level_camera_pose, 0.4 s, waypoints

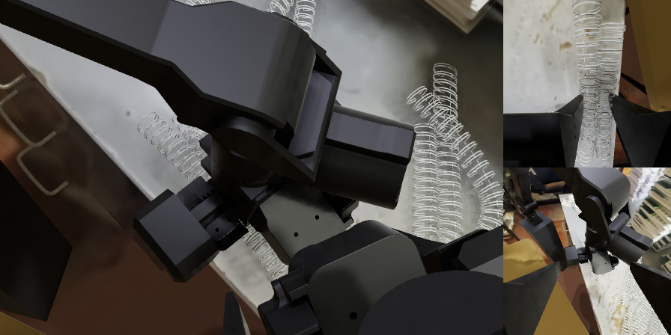R 34 437 96, -31 65 69, 91 -1 42, 86. L -6 662 208, -3 100 0, -76 -3 -64, 28. Camera 714, 0 94 34, 100 0 0
R508609274469565569591499542086 L499666302497600500424497436028

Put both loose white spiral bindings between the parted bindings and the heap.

L506666307496600501402496481023
